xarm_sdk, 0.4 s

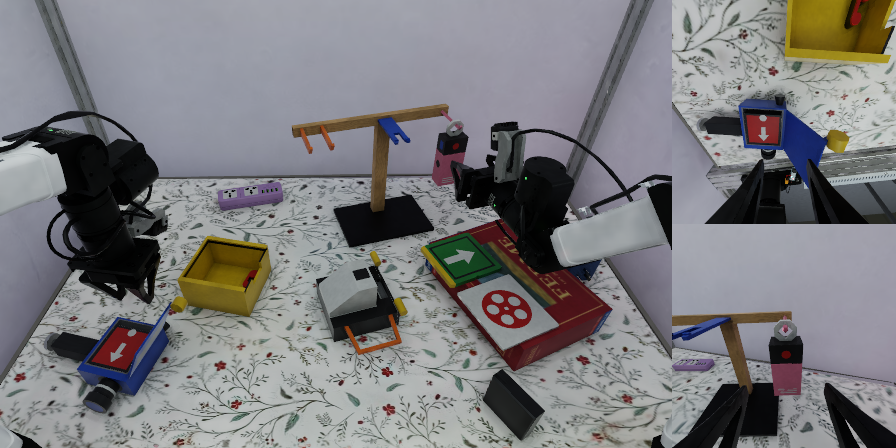R 520 -242 206, 96 29 0, 29 -96 -1, 73. L 251 316 150, 0 -1 -100, -15 -99 1, 44. Camera -166 0 647, 76 2 -65, 1 -100 -1
right.set_servo_cartesian([519.8, -241.6, 205.5, -78.7, -89.5, -84.5])
right.set_gripper_position(664)
left.set_servo_cartesian([250.7, 316.5, 150.1, 179.7, 0.2, -8.7])
left.set_gripper_position(398)

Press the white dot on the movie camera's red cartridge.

right.set_servo_cartesian([519.8, -241.6, 205.6, -83.6, -89.5, -79.6])
right.set_gripper_position(667)
left.set_servo_cartesian([253.4, 341.8, 134.3, 179.7, 1.2, -10.7])
left.set_gripper_position(300)
